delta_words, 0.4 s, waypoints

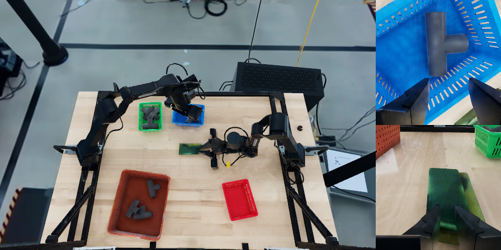R 52 1005 349, -96 28 2, 2 -1 100, 13. L -4 951 505, 27 96 -11, 78 -29 -56, 35. Camera 1031, 0 90 43, 100 0 0

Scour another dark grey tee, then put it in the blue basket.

R right 2 down 5 tipright 2 close 1 L left 18 up 65 near 10 tipaway 19 cw 4 tipleft 6 open 10
